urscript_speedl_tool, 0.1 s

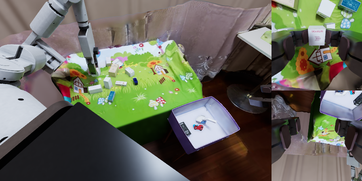R 600 514 370, -43 68 59, -80 1 -59, 101. L -260 594 604, -3 100 -8, 9 -7 -99, 35. Base. Head 34 53. Camera 710, 0 79 61, 100 0 0

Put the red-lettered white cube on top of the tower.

speedl(in_tool([0.000, 0.000, 0.000, 0.00, 0.00, 0.00]), a=5) # right
rq_move(1) # right
speedl(in_tool([0.150, 0.065, -0.009, 0.01, -0.04, 0.76]), a=5) # left
rq_move(168) # left
set_base([0.000, 0.000, 0.00])
set_head([0.00, 0.00])
